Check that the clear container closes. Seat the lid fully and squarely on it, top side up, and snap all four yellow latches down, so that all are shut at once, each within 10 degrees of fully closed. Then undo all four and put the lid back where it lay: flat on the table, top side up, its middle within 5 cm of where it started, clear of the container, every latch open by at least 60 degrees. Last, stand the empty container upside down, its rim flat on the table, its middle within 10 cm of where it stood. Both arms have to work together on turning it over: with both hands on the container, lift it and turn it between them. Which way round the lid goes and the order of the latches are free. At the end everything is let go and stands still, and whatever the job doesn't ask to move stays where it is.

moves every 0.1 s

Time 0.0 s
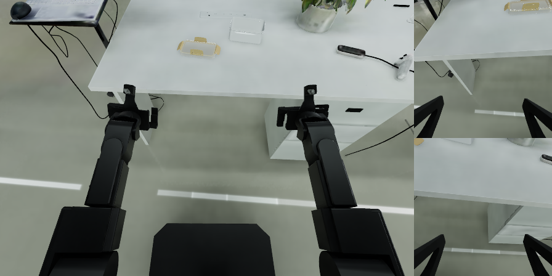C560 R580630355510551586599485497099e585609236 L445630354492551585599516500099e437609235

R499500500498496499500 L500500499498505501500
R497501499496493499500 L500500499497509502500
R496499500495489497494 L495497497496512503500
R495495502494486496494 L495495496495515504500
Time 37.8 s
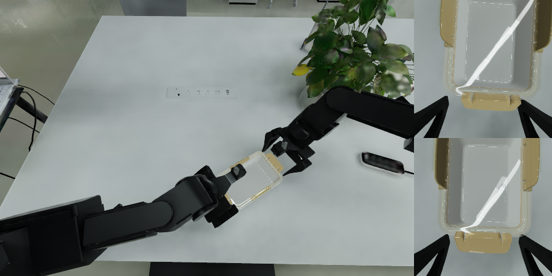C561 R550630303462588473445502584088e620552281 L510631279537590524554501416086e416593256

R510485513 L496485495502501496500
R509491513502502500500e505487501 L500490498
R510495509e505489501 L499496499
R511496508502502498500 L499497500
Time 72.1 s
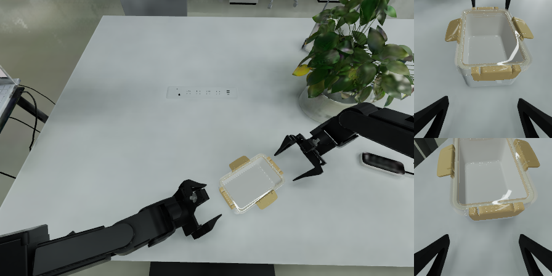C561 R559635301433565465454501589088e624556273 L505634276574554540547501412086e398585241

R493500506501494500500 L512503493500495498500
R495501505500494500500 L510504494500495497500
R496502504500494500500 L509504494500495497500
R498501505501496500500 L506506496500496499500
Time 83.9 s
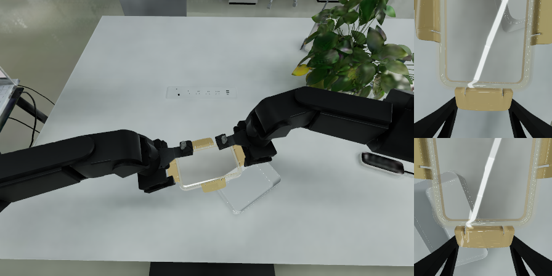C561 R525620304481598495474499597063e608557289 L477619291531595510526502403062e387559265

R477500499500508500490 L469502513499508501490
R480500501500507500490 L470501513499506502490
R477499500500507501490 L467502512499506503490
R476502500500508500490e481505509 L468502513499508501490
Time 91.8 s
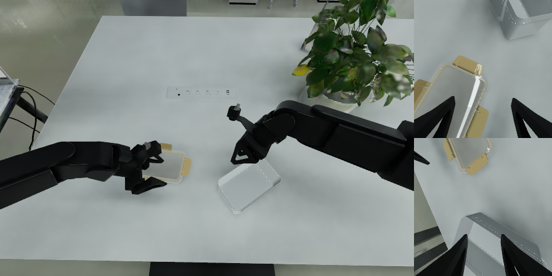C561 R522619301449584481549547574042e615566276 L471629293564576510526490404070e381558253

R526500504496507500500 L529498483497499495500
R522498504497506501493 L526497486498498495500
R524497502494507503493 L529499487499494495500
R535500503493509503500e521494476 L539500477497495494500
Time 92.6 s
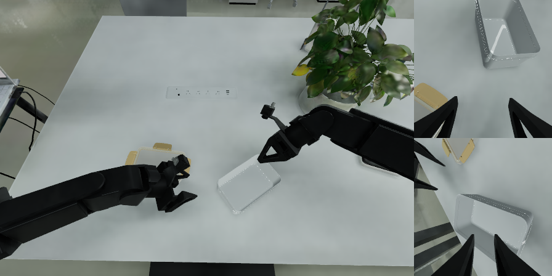C561 R539618300440576477555561557025e627561265 L492629282571569516537483409063e389573249

R529503506495508500500 L528499482498498495500e515523487
R526507505494509501490 L525500489499495494500
R525507503492511504490 L525502493500492495500
R530511503492511502495 L529505484497494494500
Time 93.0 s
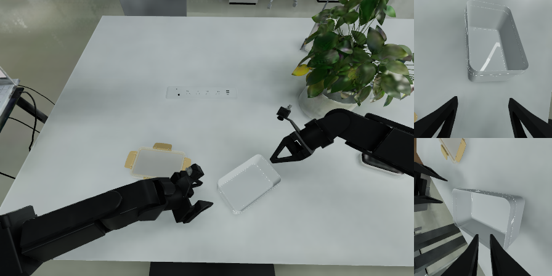C561 R546620300435572476557568547014e630559260 L500630279573565521543480412063e394581244

R529520505491511501494 L527507483497495493492
R520523506492510502494 L516511491498493495492
R516527504492510501500 L512515492497494496495
R512519504494508501500 L508515494498496498500
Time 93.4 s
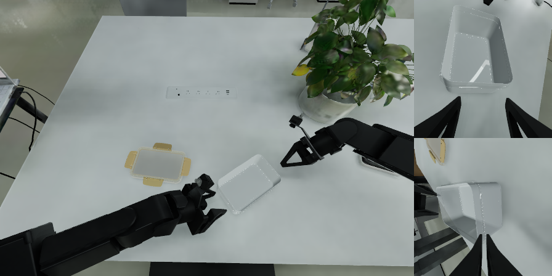C561 R556629300431569476562572530005e631560257 L510632274578558525547472417055e400588239

R505515504497505502500 L503514499499497499500
R498512505498504503500e493514498 L501513499
R497512503498503502500 L500513499499498501500
R497510503498503502500 L500510498499498500500
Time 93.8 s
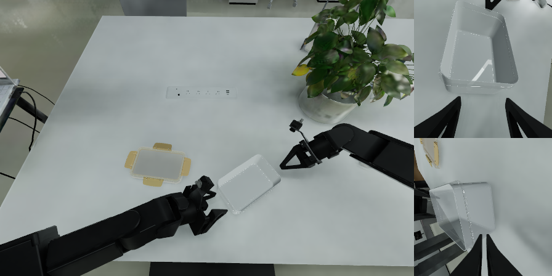C561 R557634300429567477562575525005e630563256 L510634274578557527549471418055e401589238

R499507505499503501500 L501509497
R500508504499502501500 L500510499499499500500
R498507503 L501509500
R498508503499502501500 L501509498498498500500
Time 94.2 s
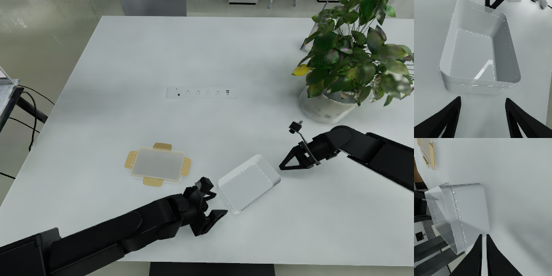C561 R558637301429566477562575524005e629565256 L511636274578556528550471419055e402590237

R498506502499502502500 L500508498
R498504502 L500506498
R498502503 L500505500
R497499503 L500504500
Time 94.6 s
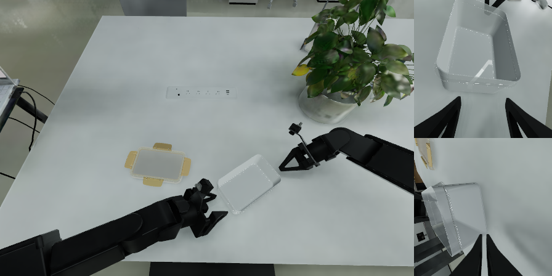C561 R558639301428566477562575523005e628566256 L511637273578556528550470419055e402590236

R496499503 L500504500
R496499503 L500504500
R497499502 L500504499
L500502499
hold
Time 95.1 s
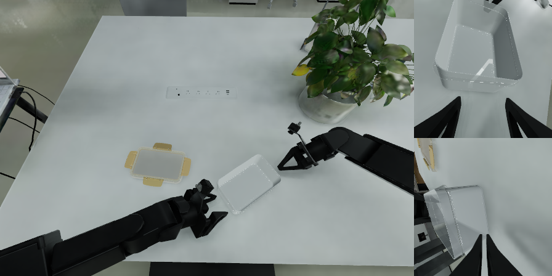C561 R557638301427565477561576523005e628566256 L511638273578556527551469419055e403590236

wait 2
R495501500 L502502503
R489503499500499500500 L504504506500498500500
R484504498500497500500 L505504508
R481504497500496500500 L505503509501498500500
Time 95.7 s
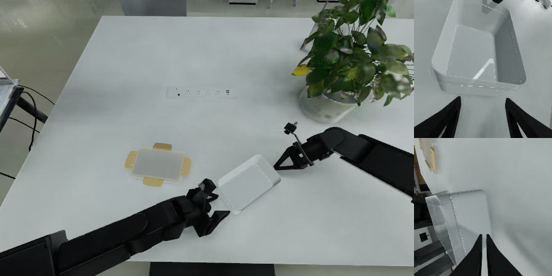C561 R553639301427564477560577522005e626568257 L513639274577557528552469420055e405592236

R485503496 L506503510
R488503493 L509503511
R489501492 L509500512
R487499490 L507498513
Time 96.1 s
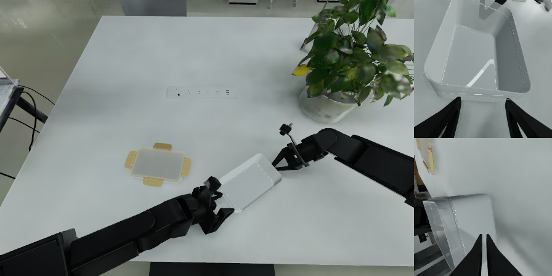C561 R551640301428565478562576522005e625569258 L516640276577556529553468421055e408594237

R489500490 L503498510
R490500490500497501500 L503498509
R490498489500497501500 L503497509
R490496489500497501500 L503495509
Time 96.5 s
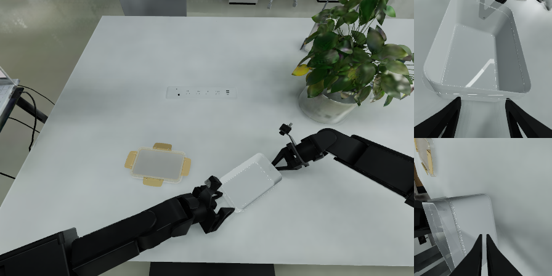C561 R551641302428566479563575521005e625569258 L516640276577557529553468421055e408594237

R490493489500496501500 L503492509
R490490489500496502500 L503488509
R491487490501495502500 L503484508
R492485490501495502500 L502482509
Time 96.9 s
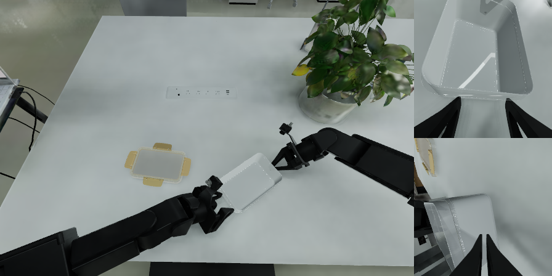C561 R550639301428566479563575521005e626568257 L516640275576559527553468421055e408594238

R492484491501496502500 L503479509503499498500
R491484492500496502500 L502478510503499498500
R491487492500496502500 L502481510503500497500
R490490493501496502500 L502485511504499497500
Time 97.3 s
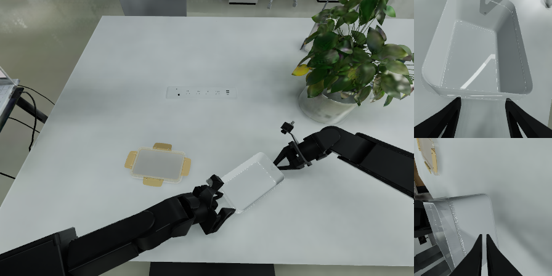C561 R551637301429566478563575520005e627567257 L516638275576559527553468421055e408594238

R491491494501496502500 L502487512504499498500
R491492494501496502500 L502487512504499498500
R491492494501496502500 L502487511503499498500
R491492494501496502500 L502487511503499498500
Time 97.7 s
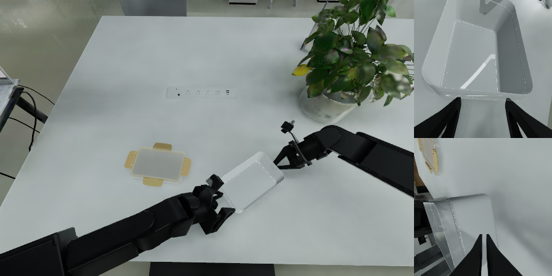C561 R551636301428566478563575521005e627567257 L516637275576559527553468421055e407594238

R491494493501496502500 L501489511503499498500
R492495493500496502500 L501490511503499498500
R492495493500497502500 L501490511503499498500
R492495493500497502500 L501490511503499498500
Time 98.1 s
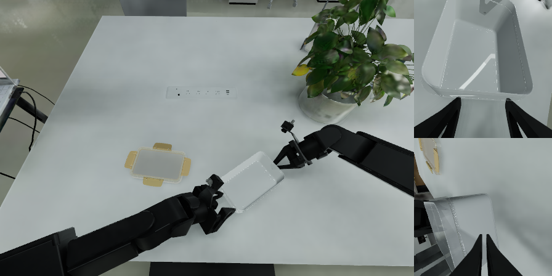C561 R550636301428566478563575522005e627567257 L516637275576559527553468421055e407594238

R492496493500497502500 L501490511503499498500
R492496492500497502500 L501490511503499498500
R492496493500497502500 L501490511503499498500
R492496492500497502500 L501490511503499498500
R492496493500497502500 L501490511503499498500
R492496492500497502500 L501490511503499498500
R492496493500497501500 L501490511503499499500
R492495493503495504500 L501489512507499500500
R491493494506492508500 L501487513510500501500
R492495494508490510500 L502485513514501503500
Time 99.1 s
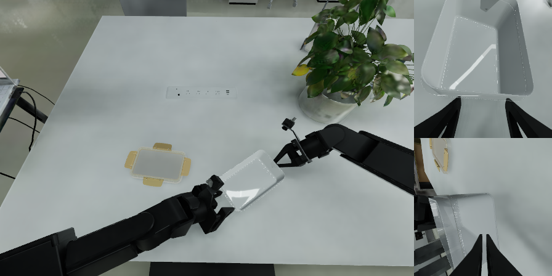C561 R550633301425562479556577530005e628567257 L515637276574560531553476419055e407593238

R492498495509489511500 L502483514517501504500
R492499496509490512500 L503482514517501504500
R491502497510490512500 L503482514518502504500
R491502497510491511500 L504481513518503504500
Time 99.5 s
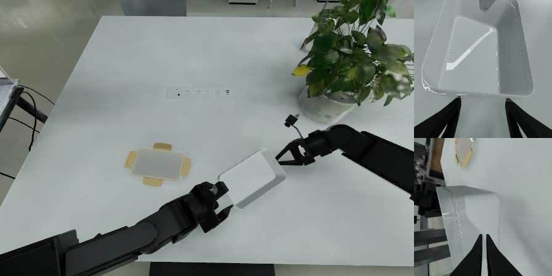C561 R550629302418552478536579550005e626568257 L514635279569559542552500415055e408594238

R491503498510493511500 L503481513518503504500
R491502498510493512500 L503481512518503503500
R491502498510493512500 L503481511519503504500
R490502498511494512500 L503481511519503504500
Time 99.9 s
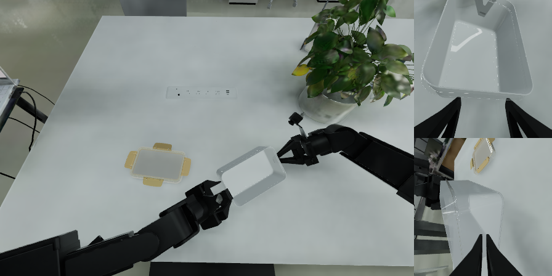C561 R550627304412542478518573566005e623572259 L513632282565554553548525416055e408593239

R490501499511494512500 L504481511518504503500
R490501500511495512500 L504481510518505504500
R488501500512496511500 L503483510519505505500
R488499501513496510500 L503484510519505504500e501500504
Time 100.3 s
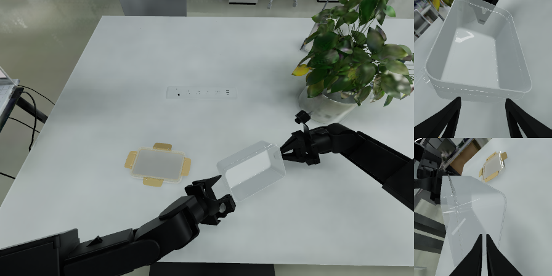C561 R550624306407532480503559581005e618576259 L513627285564544562541549423055e407593241

R488500499513495510500 L503486510518505505500e501500504
R487500499514496509500 L502489508517504505500
R485499501515497508500 L502489509517504505500
R486497500516497508500 L502490510518505505500
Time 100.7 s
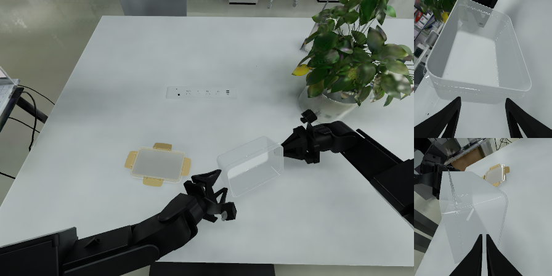C561 R549622308405527484497542591005e615581257 L511623289563536569531570435055e407592242

R488502500520495506500e509486511 L504491510519508503500e500497511
R491503499522492504500e503491508 L507497509517507505500
R491492501524491506500e505490506 L507488513519507504500
R488484503524492507500 L505486514518507503500
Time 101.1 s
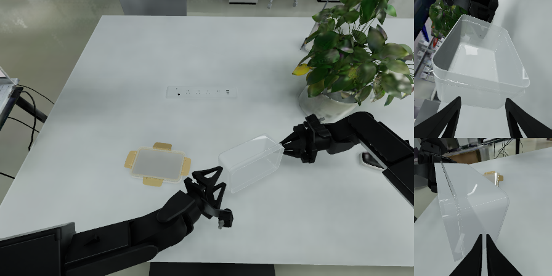C561 R549623311404526490494516599005e618577259 L512622291568524569519585451055e405591244

R489487497520491503500 L502489515518507505500
R488490496518493503500 L500491514518509505500
R487494494517493502500e506489503 L500494513517509505500
R487494494516493502500e505490502 L500494513517510505500
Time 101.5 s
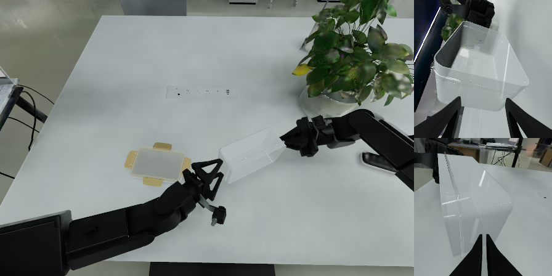C561 R548620314404526494491490599005e622573259 L511619295573514567510595469055e404588249

R489496493515492501500 L502495512516511504500
R487494496516493503500 L500494514517510504500
R487494496516494502500 L500495514516511505500
R487496495515495502500 L500496515515511505500
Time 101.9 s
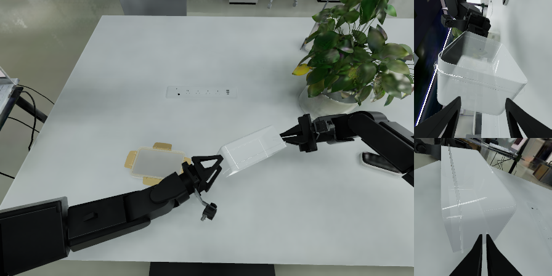C561 R548618317404527498488465593005e624570258 L510618299584505555500600491055e403584255

R488497493515495502500 L500496516516511505500
R488501491514495502500 L500499515515511506500
R488501492514495502500 L500498515515511506500
R488500494514495501500 L500497516515511506500
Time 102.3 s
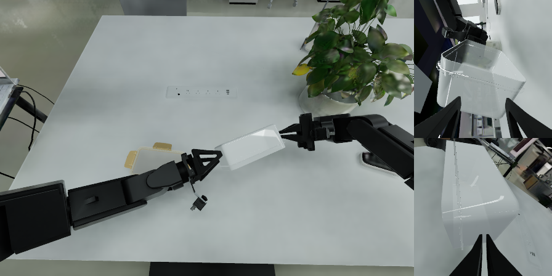C561 R548617319404527502487447584005e625571257 L510618302591503542493599509055e402581260

R488500493514495501500 L501498516515511505500
R488500494514495501500 L501498516515512506500
R489502494513495501500 L503499514514512506500
R490503496513496500500 L504499513513513506500
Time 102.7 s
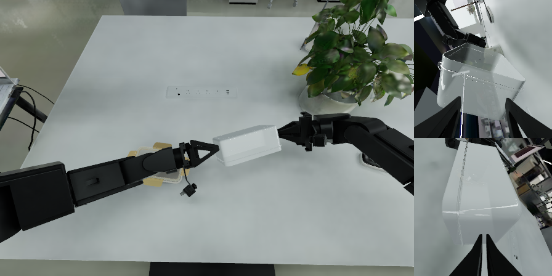C561 R547618321404527505484430569005e625572255 L508618308597505525486594532055e403577268

R489504497513497499500 L505502511512514506500
R489505497513497498500 L504503511512514507500
R489506498513496497500 L504503513511513507500
R488505499513496496500 L504503512511513507500
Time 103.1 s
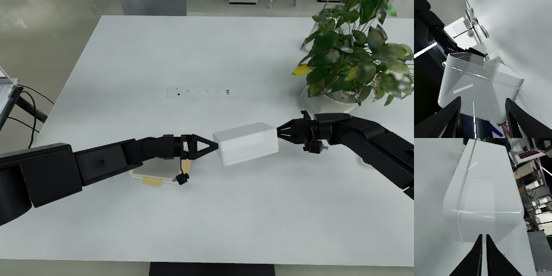C561 R548619323405531510479418554005e625572254 L507620312599513507485586548055e406573276

R487507499513496495500 L503504512511513508500
R487508497513495494500 L503504512511513509500
R487509497512495493500 L502504513512513509500
R488508497512494493500 L503503513512512508500
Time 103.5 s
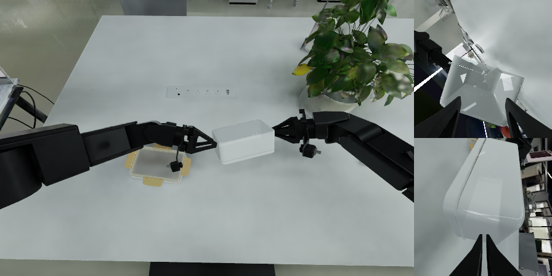C561 R547622325409539514468413537005e624573254 L506623315596527492485576564055e410569283

R487506498513494493500 L503503513511512509500
R488505499513494493500 L504503511511512509500
R487503499514492493500 L504503511511511510500e514491515
R488503499514491492500 L505502509511511510500
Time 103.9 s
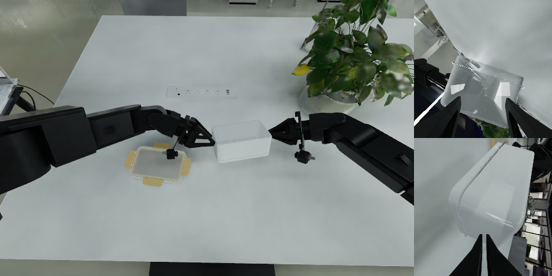C561 R547626325414548516455413519005e624572255 L505626319588544481485563576055e414564289

R488501501514491492500 L505501508512510509500
R488498503515491492500 L505499511512510510500
R488497503515490492500 L506499509512510510500
R489498502515489492500 L506501508512509510500
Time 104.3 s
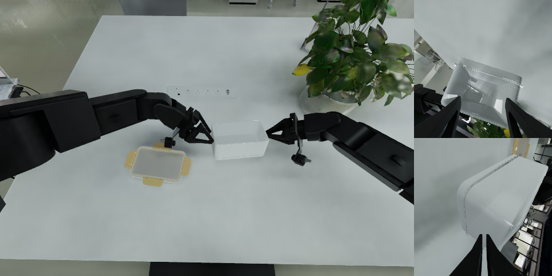C561 R547628326420557518442419497005e624572257 L504628323577561479487547587055e416560294

R489498502515489492500 L507500506511509510500
R489499502514489492500 L508499504512509510500
R490499502514489491500 L509497505512509510500
R491498502512490493500 L509496501509508508500
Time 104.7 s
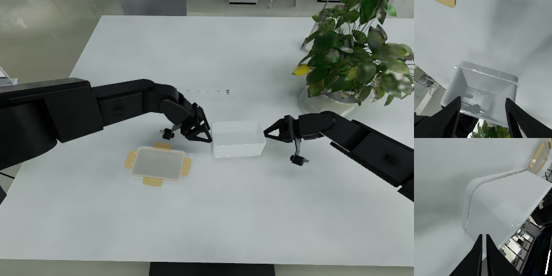C561 R546630327425563520434428478005e623571259 L503630325564575481488533594055e418556297

R491496502509491495500 L510496502508506506500
R492499500506493497500 L510499498505504502500
R492500499503496499500 L511500494502503499500
R493503497501497500500 L510501494501502498500
